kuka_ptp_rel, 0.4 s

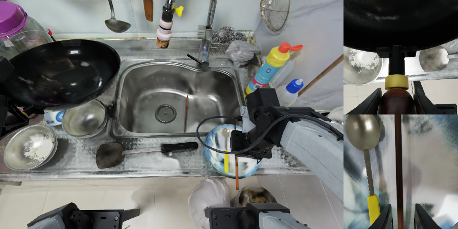R joints -1 73 40 -53 1 9, 197 -234 239, 6 -1 -100, -16 -99 0, 23. L joints 21 68 86 -90 5 25, 203 292 463, 33 3 -94, -7 -100 -5, 32. Camera 54 -16 754, 47 -1 -88, -2 -100 0

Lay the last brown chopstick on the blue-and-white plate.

R: PTP_REL {A1 8.26, A2 13.94, A3 14.06, A4 -0.63, A5 0.70, A6 6.14}
R: GRIP(25.9)
L: GRIP(0.0)
